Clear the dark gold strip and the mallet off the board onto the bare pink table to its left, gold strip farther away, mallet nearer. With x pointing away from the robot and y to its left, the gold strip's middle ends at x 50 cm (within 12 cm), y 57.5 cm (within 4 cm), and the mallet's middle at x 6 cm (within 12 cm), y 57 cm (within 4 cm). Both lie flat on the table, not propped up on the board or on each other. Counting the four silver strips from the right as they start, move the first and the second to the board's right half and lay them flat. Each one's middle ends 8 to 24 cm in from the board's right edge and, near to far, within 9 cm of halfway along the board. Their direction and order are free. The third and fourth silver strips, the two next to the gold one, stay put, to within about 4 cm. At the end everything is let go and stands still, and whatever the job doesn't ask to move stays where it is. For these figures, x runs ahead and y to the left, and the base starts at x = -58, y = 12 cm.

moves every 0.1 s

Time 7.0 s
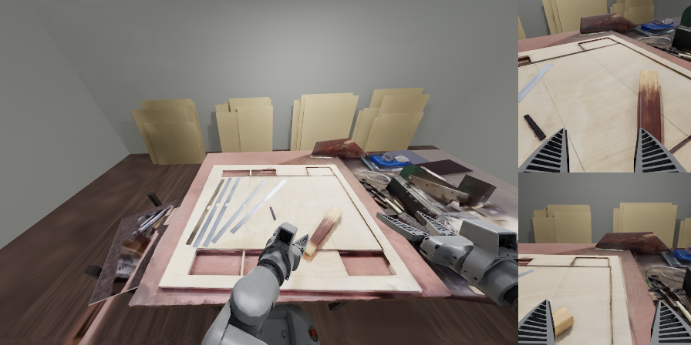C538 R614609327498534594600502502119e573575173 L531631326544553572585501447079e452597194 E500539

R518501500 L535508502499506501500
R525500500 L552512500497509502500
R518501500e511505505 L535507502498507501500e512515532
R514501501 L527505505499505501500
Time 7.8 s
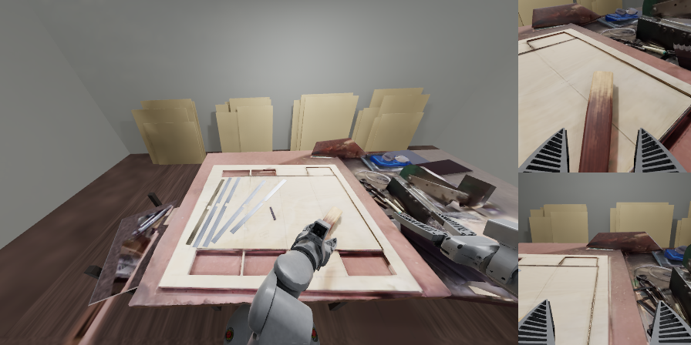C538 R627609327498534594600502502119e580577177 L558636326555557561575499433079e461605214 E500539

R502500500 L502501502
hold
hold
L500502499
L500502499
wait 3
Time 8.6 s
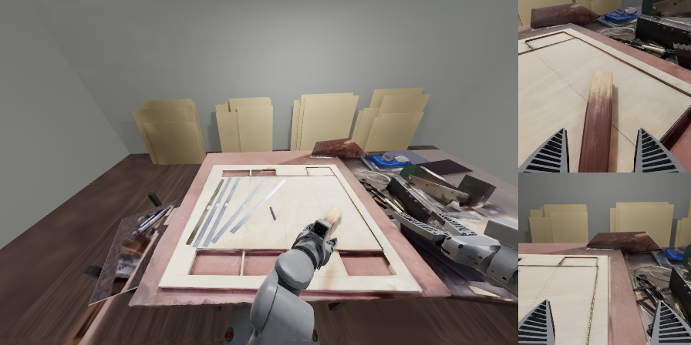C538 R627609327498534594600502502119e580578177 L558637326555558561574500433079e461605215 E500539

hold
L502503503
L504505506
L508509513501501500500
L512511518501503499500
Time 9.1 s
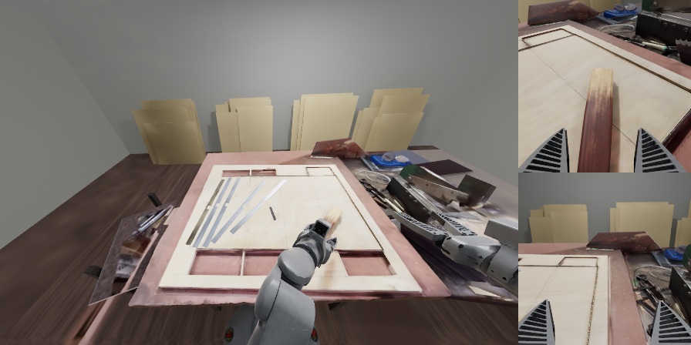C538 R627609327498534594600502502119e580578177 L560641329555558560574500432079e462606218 E500539

L515514523501503499500
L518515525501503499500
L515514519
L510512513501502499500e497503519
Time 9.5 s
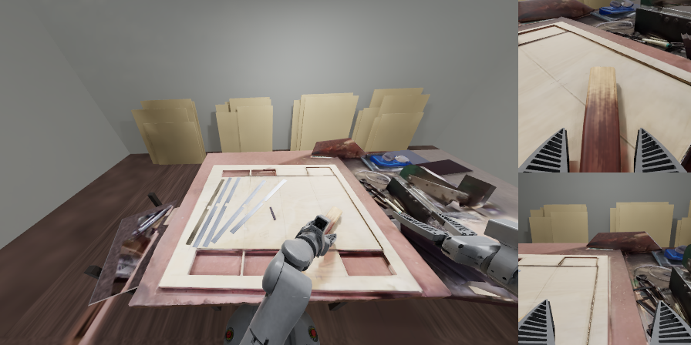C538 R627609327498534594600502502119e580578177 L565648337558558558571499430079e463607226 E500539

L505509507e493503513
L499506506
L500502502500500500460
L500500501500500500460
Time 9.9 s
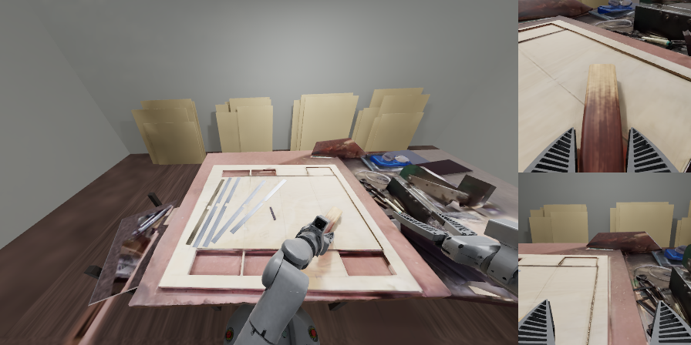C538 R627609327498534594600502502119e580578177 L566650338558558558571500429055e462607228 E500539

L500499501500500499471
L500499500500500499481
L500499500500500500481
L500499500500500500481
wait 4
L501497500
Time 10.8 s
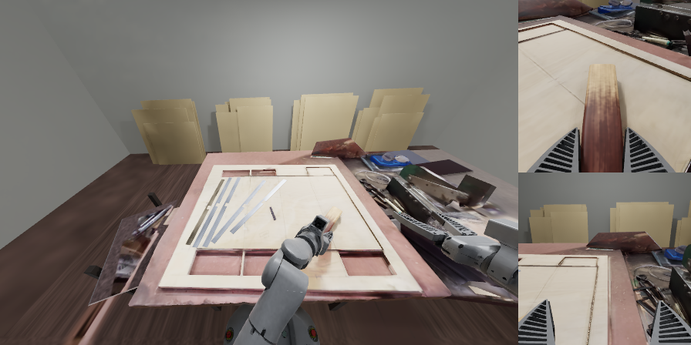C538 R627609327498534594600502502119e580578177 L566650338558558558571500429050e462607229 E500539

L501494500
L501486501
L500480502
L500480502
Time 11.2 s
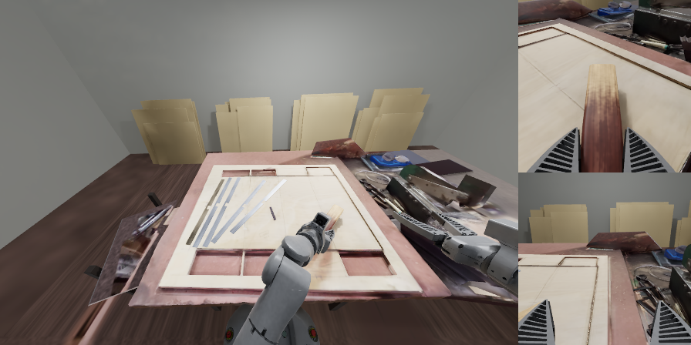C538 R627609327498534594600502502119e580578177 L566645338558558557570500429050e462607230 E500539

L500482502e499501509
L500489502e498501507
L499496502
hold
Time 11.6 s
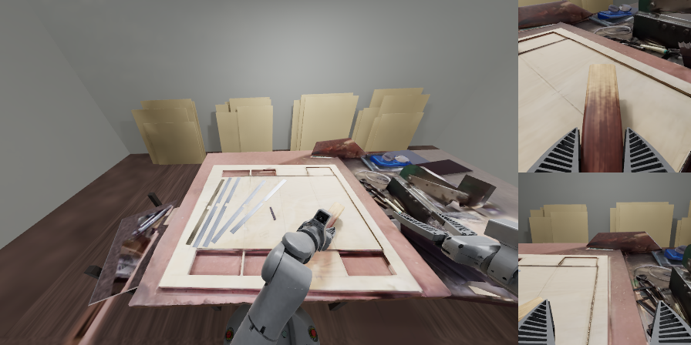C538 R627609327498534594600502502119e580578177 L566642338558558557571500429050e462608231 E500539

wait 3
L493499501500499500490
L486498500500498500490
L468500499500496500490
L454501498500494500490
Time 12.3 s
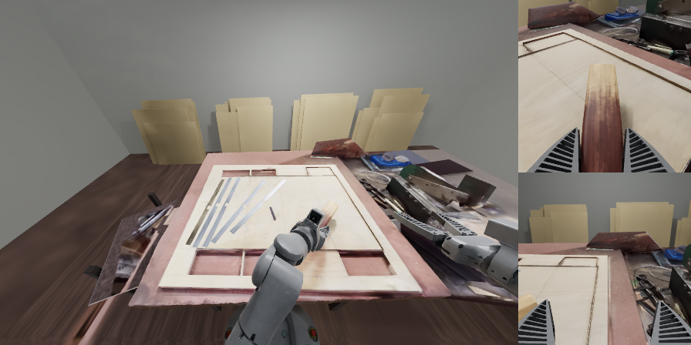C538 R627609327498534594600502502119e580578177 L557640338556557560574500432050e458608227 E500539

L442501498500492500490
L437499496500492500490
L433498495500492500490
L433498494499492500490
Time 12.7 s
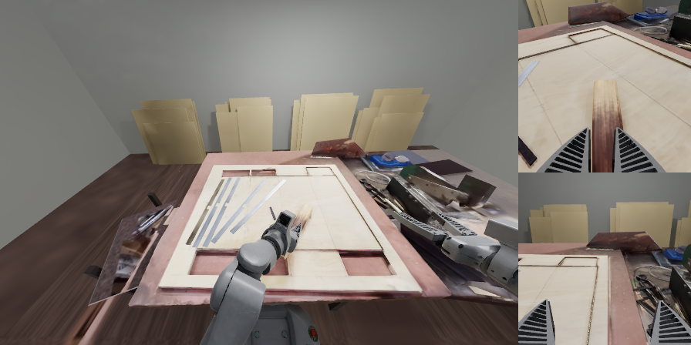C538 R627609327498534594600502502119e580578177 L530639338547557567582500442027e448605214 E500539

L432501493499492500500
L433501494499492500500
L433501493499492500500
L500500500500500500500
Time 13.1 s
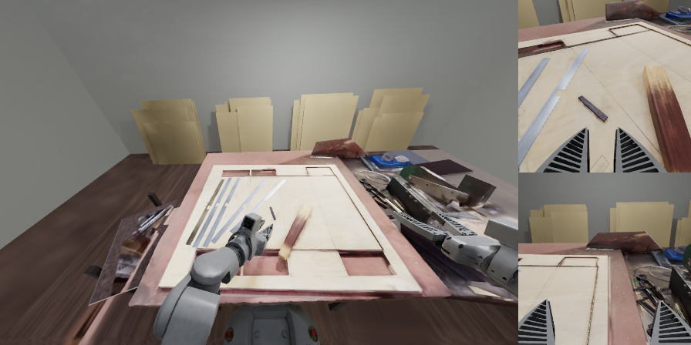C538 R627609327498534594600502502119e580578177 L506638337540557572587500451029e440600201 E500539

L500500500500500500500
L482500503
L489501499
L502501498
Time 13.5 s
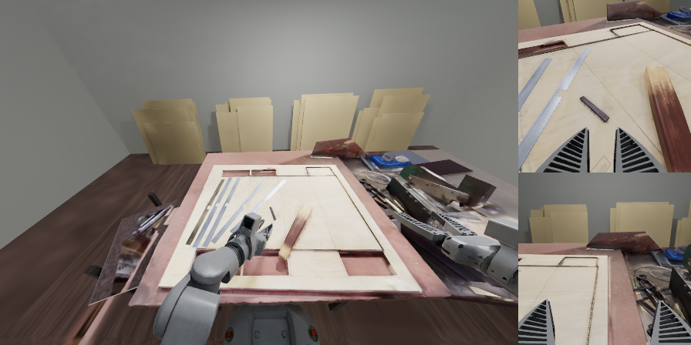C538 R627609327498534594600502502119e580578177 L503638338539557572588500452029e440600201 E500539

L501501499
L502501499
L501501499
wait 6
L508500498
L517500497500502500500
L531499495500504500540
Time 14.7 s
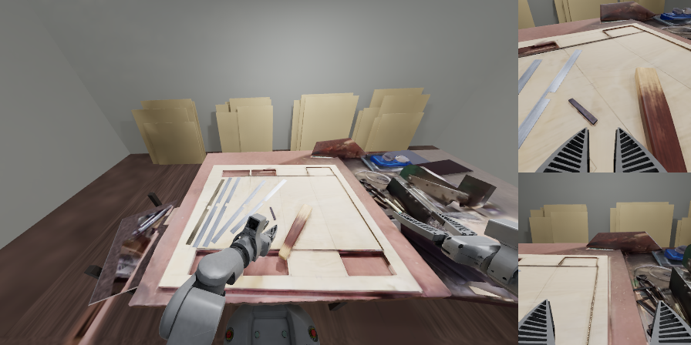C538 R627609327498534594600502502119e580578177 L510638336542557571586499449039e441601202 E500539

L540498494500505501540
L544498494499505501532
L544498495500504501515
L532498498500503500507
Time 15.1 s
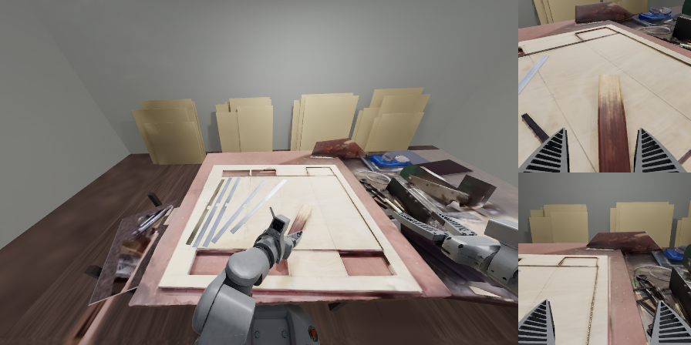C538 R627609327498534594600502502119e580578177 L529637333547557567582499443079e446604209 E500539

L520499499
L509500501
L501501501
L497500502
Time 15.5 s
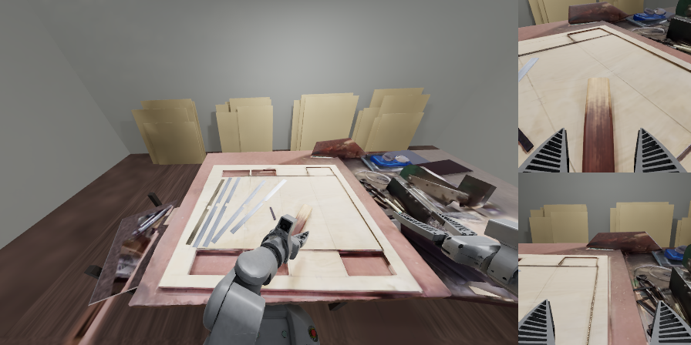C538 R627609327498534594600502502119e580578177 L533637332548557566581498442079e449605210 E500539

L497500502
L497500501
L498500501
hold
hold
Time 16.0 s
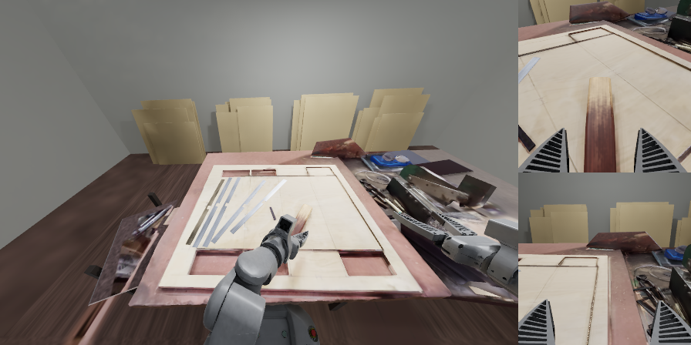C538 R627609327498534594600502502119e580578177 L533637333548557567582499442079e449605211 E500539

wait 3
L501502502
L502505504
L505510508
L508513512501499500500
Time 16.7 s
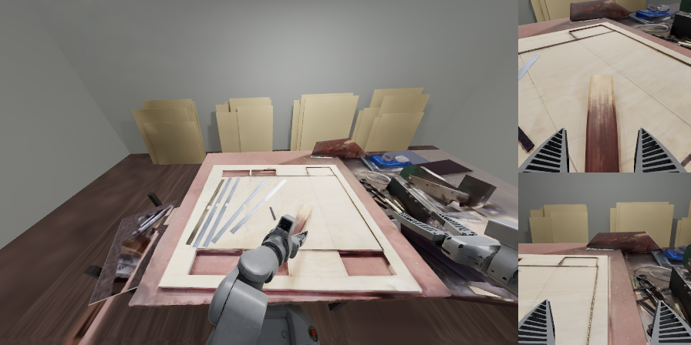C538 R627609327498534594600502502119e580578177 L533640335547558567582500443079e450605212 E500539

L510516514
L512517515500498500500
L509516512
L508514508
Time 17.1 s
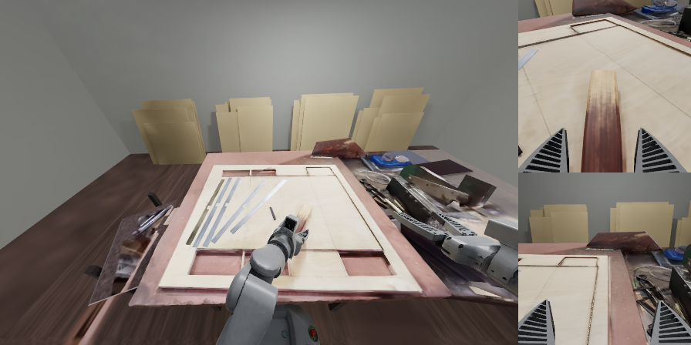C538 R627609327498534594600502502119e580578177 L536647340545558568583500445079e453606214 E500539

L504511504
L502506501
L501502500500500499460
L501502500500500499460
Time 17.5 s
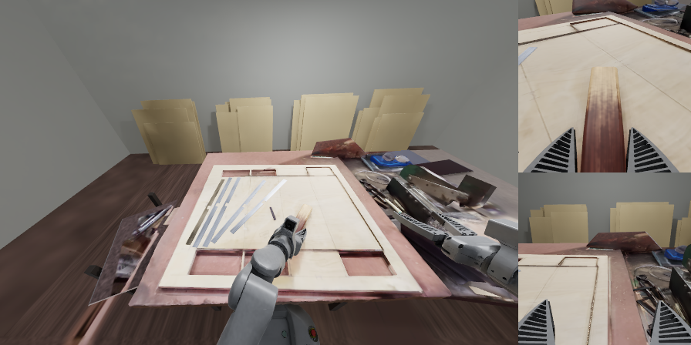C538 R627609327498534594600502502119e580578177 L537649341545558568583500445055e454606214 E500539

L502501499500500499471
L501501499500500499482
L501501499500500499482
L501501499500500499482
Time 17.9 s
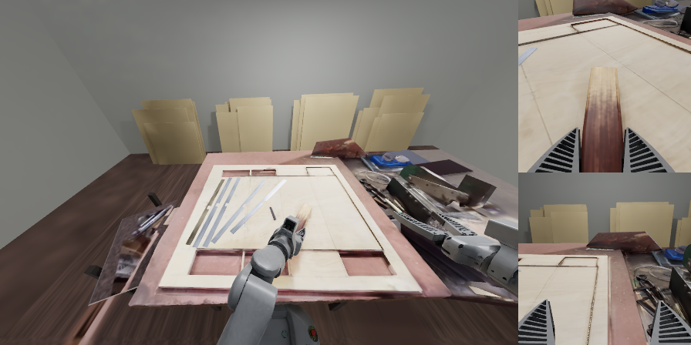C538 R627609327498534594600502502119e580578177 L537649341545557569584500445049e454606214 E500539

L501498499
L501496499
L501488499
L501480500
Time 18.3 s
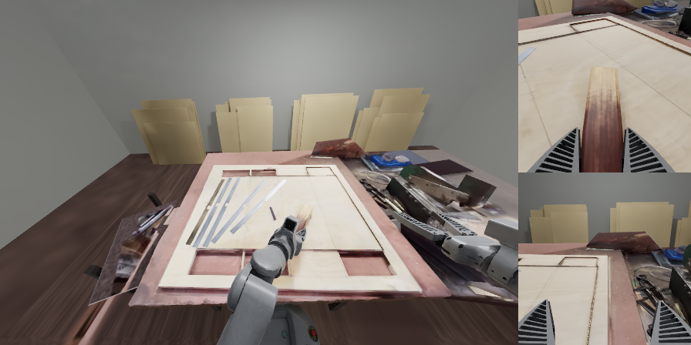C538 R627609327498534594600502502119e580578177 L537647340545558568584499445049e454606214 E500539

L500478502
L500481503
L500488502
L500493502
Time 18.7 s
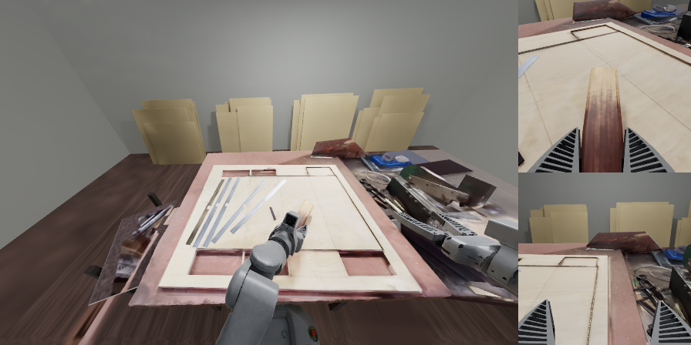C538 R627609327498534594600502502119e580578177 L537642340545558568584499445049e455606215 E500539

L500496502
L500497502
L500497502
L500497502
L500497502
L500497501
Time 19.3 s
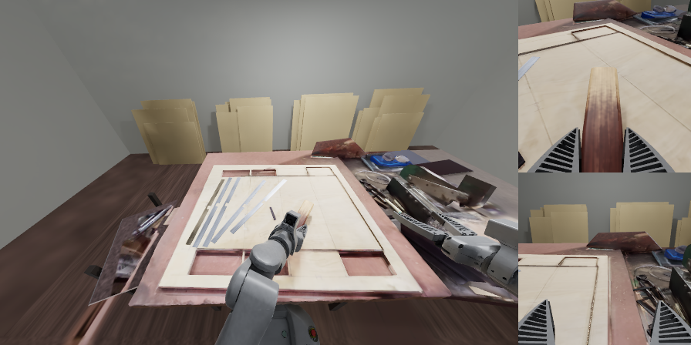C538 R627609327498534594600502502119e580578177 L537641340545557568584499445049e455606216 E500539

hold
hold
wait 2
L493500500
L485500499500498501490
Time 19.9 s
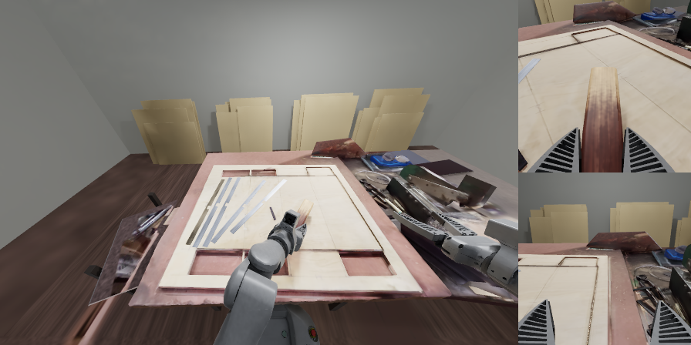C538 R627609327498534594600502502119e580578177 L536640341545557569584500445049e453606215 E500539

L467500498499496501490
L454500497499495500490
L442500495499493500490
L438499493499493500490
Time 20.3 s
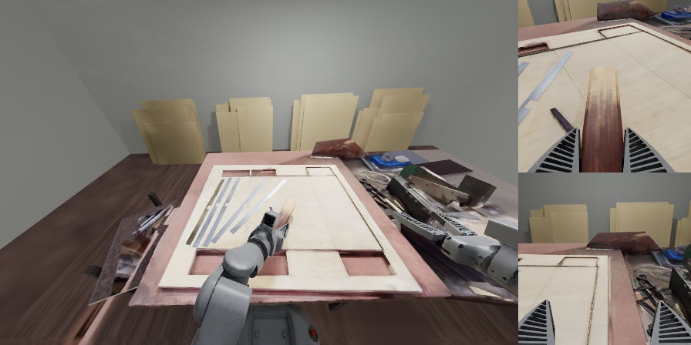C538 R627609327498534594600502502119e580578177 L515640340538558572588500453049e447603207 E500539

L434498493500493500490
L434498493500493499490
L434499492500493499490
L434499493499492500490
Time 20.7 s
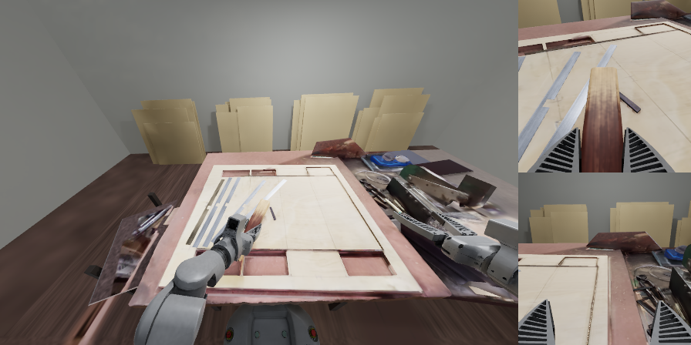C538 R627609327498534594600502502119e580578177 L486639338530558576593501463049e441596194 E500539

L434499493499492499490
L434500494500493499490
L433502494500493500490
L434503495500492499490
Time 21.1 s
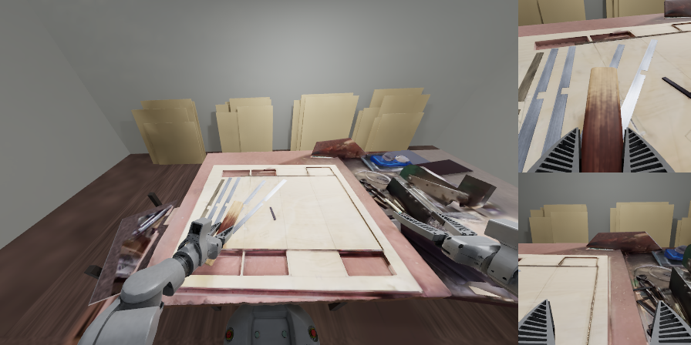C538 R627609327498534594600502502119e580578177 L456639336521558579596501474049e440590185 E500539

L434505496500492499490
L434507496500492499490
L433507497500492499490
L433507498500492499490
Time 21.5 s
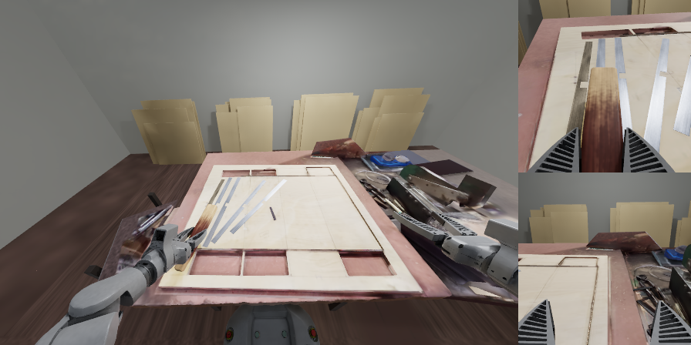C538 R627609327498534594600502502119e580578177 L427642333512558580599500485049e440589184 E500539

L434507499501492499490
L436507500501493500490
L443507500501494500490e486503508
L450507501501494499490
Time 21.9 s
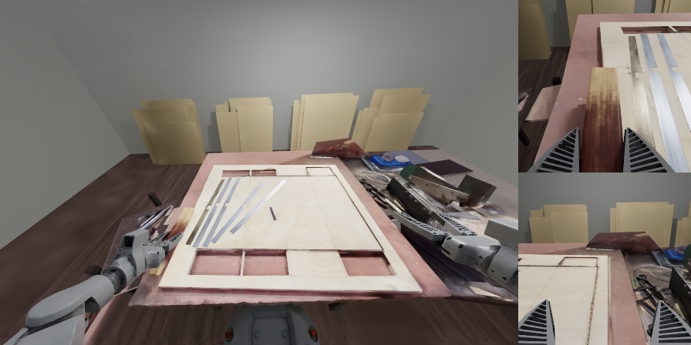C538 R627609327498534594600502502119e580578177 L402646331504558581600500496049e437590186 E500539

L464509501500496500490
L478509501501498500490
L490510501
L496512501
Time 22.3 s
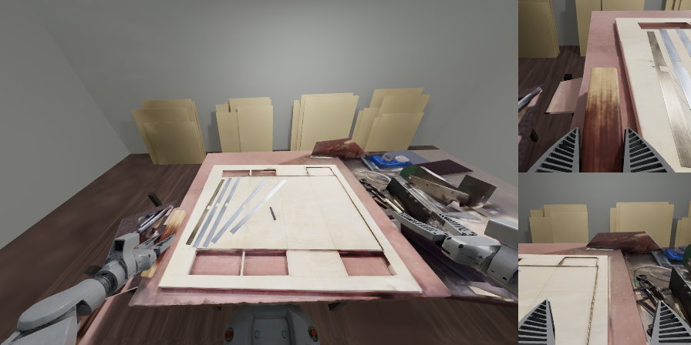C538 R627609327498534594600502502119e580578177 L394650331501558582600500498049e435591188 E500539

L500511501
L499510501
L498507500
L498504500
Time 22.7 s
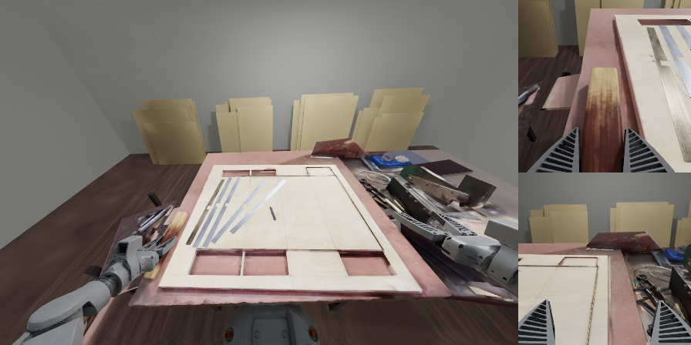C538 R627609327498534594600502502119e580578177 L394653331502557582600500498049e435592189 E500539

L498502500500499500514
L498502500500499500512
L498502499499500500510
L498502499
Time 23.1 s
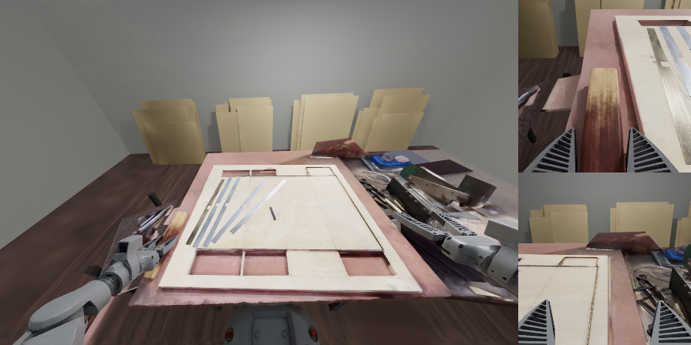C538 R627609327498534594600502502119e580578177 L394653332502557582600500498059e435592189 E500539

L498502498
L498503498
L498502498
L499501498
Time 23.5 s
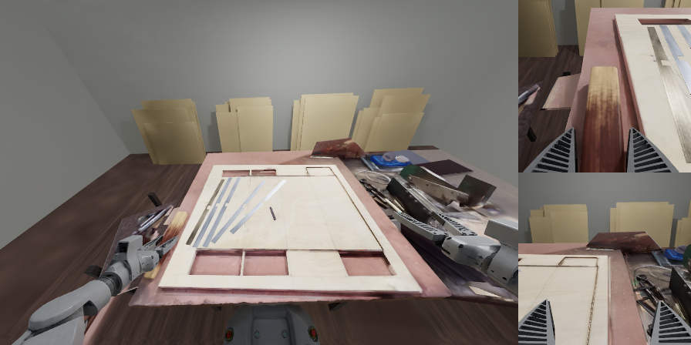C538 R627609327498534594600502502119e580578177 L394654331502558582600500498059e435592189 E500539

hold
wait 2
L500496500
L500492500
L500485500
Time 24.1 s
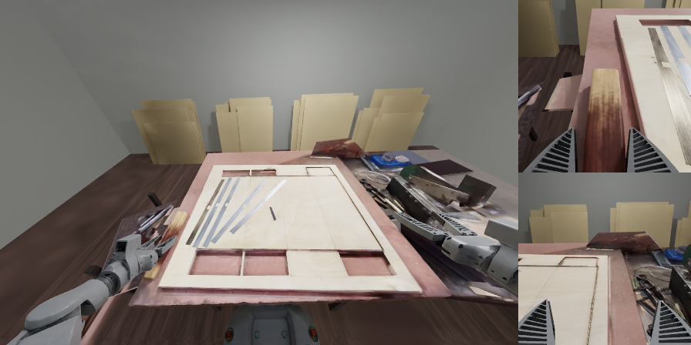C538 R627609327498534594600502502119e580578177 L393652331501558581600500499059e434592189 E500539

L501479500
L507478505
L511480510
L520483521501502499486
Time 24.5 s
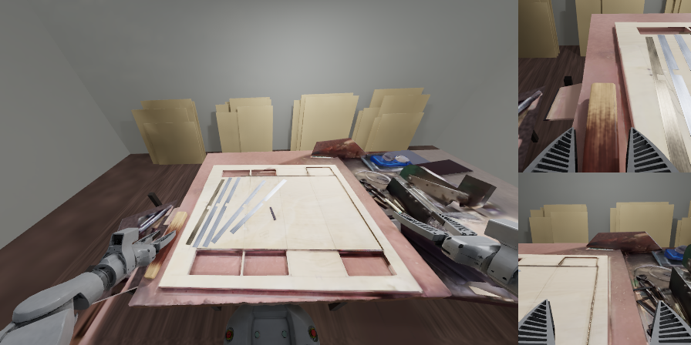C538 R627609327498534594600502502119e580578177 L396644334502558581600500498055e433592190 E500539

L527485530501504499486
L532488538501505500479
L536491543501505501486
L537494545501505501495
